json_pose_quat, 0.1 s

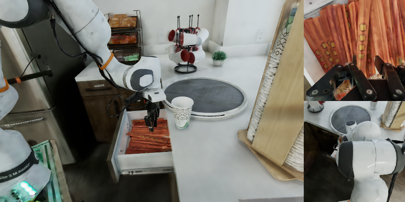R 530 -75 -50, -9 -9 -99, 84 52 -13, 42. Camera 197 -593 459, 47 73 -50, 81 -58 -7
{"arm": {"position": [0.530, -0.075, -0.050], "rotation": [0.020, -0.484, -0.873, 0.063], "gripper": 0.042}}

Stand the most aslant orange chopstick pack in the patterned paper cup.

{"arm": {"position": [0.531, -0.072, -0.057], "rotation": [0.036, -0.486, -0.871, 0.061]}}
